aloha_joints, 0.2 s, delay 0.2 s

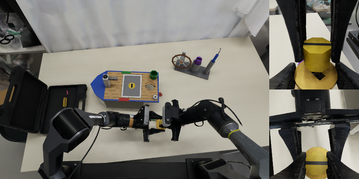R joints 11 74 -36 42 52 -91, 189 -128 163, 7 56 -82, 99 -14 -2, 26. L joints -45 121 -49 55 -61 -19, 191 -127 122, -6 -96 -27, -100 6 0, 52. Camera 0 -11 866, 45 0 -90, -3 -100 -1
[-0.784, 2.107, -0.854, 0.957, -1.063, -0.334, 0.52, 0.192, 1.289, -0.634, 0.732, 0.901, -1.581, 0.26]

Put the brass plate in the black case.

[-0.784, 2.107, -0.854, 0.957, -1.060, -0.334, 0.11, 0.557, 1.088, -0.492, 0.245, 0.489, -0.395, 0.00]
